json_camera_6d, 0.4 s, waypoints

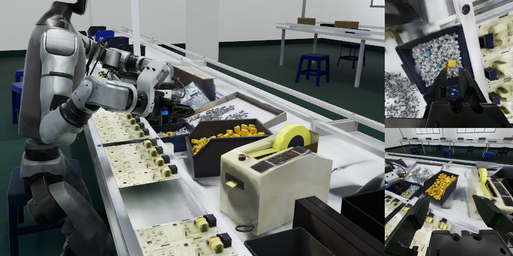R -33 -45 846, 70 8 71, 67 28 -69, 82. L -91 -13 1233, -3 100 6, -100 -3 1, 21. Camera 467, 0 -95 -33
{"right": {"position": [-0.033, -0.045, 0.846], "rotation": [0.251, -0.957, -0.147, 0.666, 0.281, -0.691], "gripper": 0.082}, "left": {"position": [-0.091, -0.013, 1.233], "rotation": [-0.010, 0.063, -0.998, -1.000, -0.026, 0.008], "gripper": 0.021}}

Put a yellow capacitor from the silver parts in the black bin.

{"right": {"position": [-0.033, -0.045, 0.846], "rotation": [0.250, -0.957, -0.147, 0.667, 0.280, -0.690], "gripper": 0.082}, "left": {"position": [-0.091, 0.018, 1.237], "rotation": [-0.003, 0.065, -0.998, -1.000, -0.018, 0.002], "gripper": 0.021}}
